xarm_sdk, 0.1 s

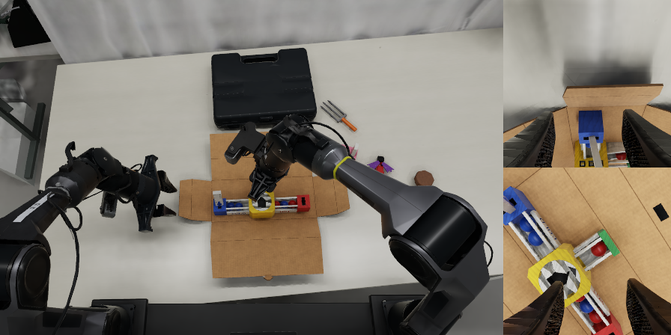R 299 -23 126, 10 15 -98, 85 -53 1, 45. L 253 195 88, 1 -42 -91, 100 2 0, 48. Camera -2 1 868, 39 1 -92, -1 -100 -2
right.set_servo_cartesian([299.2, -22.5, 125.8, 179.5, -10.5, 58.2])
right.set_gripper_position(381)
left.set_servo_cartesian([253.0, 195.4, 87.6, -179.9, 24.9, 91.3])
left.set_gripper_position(410)

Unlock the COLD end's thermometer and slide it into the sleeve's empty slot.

right.set_servo_cartesian([270.8, 43.9, 130.5, 180.0, -12.9, 81.3])
right.set_gripper_position(385)
left.set_gripper_position(412)
